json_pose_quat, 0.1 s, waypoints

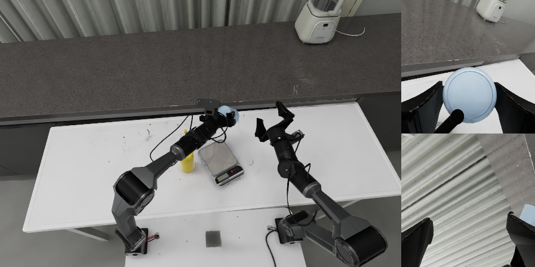R 348 -226 325, 100 6 -2, -5 49 -87, 98. L 411 -78 251, 70 -56 -44, -44 -83 35, 62. Camera -131 46 1018, 51 -2 -86, -6 -100 -1
{"right": {"position": [0.348, -0.226, 0.325], "rotation": [0.615, -0.380, 0.605, -0.333], "gripper": 0.098}, "left": {"position": [0.411, -0.078, 0.251], "rotation": [0.268, 0.841, -0.115, 0.456], "gripper": 0.062}}

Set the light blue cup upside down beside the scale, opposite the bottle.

{"right": {"position": [0.351, -0.279, 0.318], "rotation": [0.576, -0.344, 0.641, -0.372], "gripper": 0.100}, "left": {"position": [0.405, -0.113, 0.239], "rotation": [0.224, 0.854, -0.177, 0.434], "gripper": 0.051}}
